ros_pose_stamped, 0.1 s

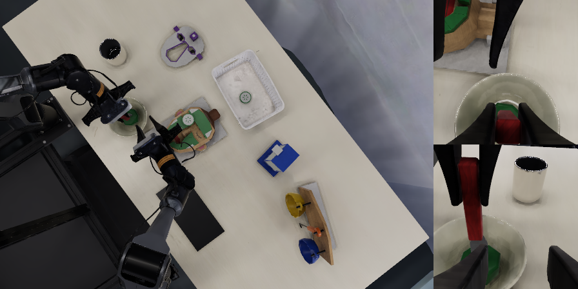R 248 73 137, 5 92 -40, 100 -3 6, 40. L 212 130 157, 3 -49 -87, -100 -6 0, 13. Camera 348 -131 1175, 3 3 -100, 80 -60 0
right_pose: {position: {x: 0.2485, y: 0.0735, z: 0.1366}, orientation: {x: -0.591, y: -0.592, z: -0.411, w: 0.363}}
right_gripper: {position: 0.0403}
left_pose: {position: {x: 0.2124, y: 0.1295, z: 0.1574}, orientation: {x: 0.704, y: -0.664, z: 0.182, w: 0.173}}
left_gripper: {position: 0.0135}

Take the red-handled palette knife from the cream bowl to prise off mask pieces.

right_pose: {position: {x: 0.2292, y: 0.0721, z: 0.1345}, orientation: {x: -0.582, y: -0.600, z: -0.392, w: 0.384}}
right_gripper: {position: 0.0397}
left_pose: {position: {x: 0.2107, y: 0.1285, z: 0.1573}, orientation: {x: 0.703, y: -0.664, z: 0.181, w: 0.179}}
left_gripper: {position: 0.0000}
